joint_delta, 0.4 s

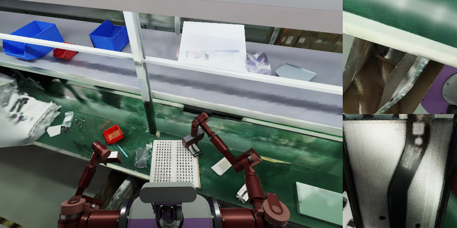R joints 158 -80 -139 -67 53 112 10, 535 -152 39, 0 1 -100, 51 -86 0, 74. L joints 59 71 -66 -112 -36 127 -38, 390 407 79, 5 -2 -100, 0 -100 2, 92. Camera -78 -19 1217, 62 1 -79, -1 -100 -2

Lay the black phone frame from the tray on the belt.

R576500468680521436064489
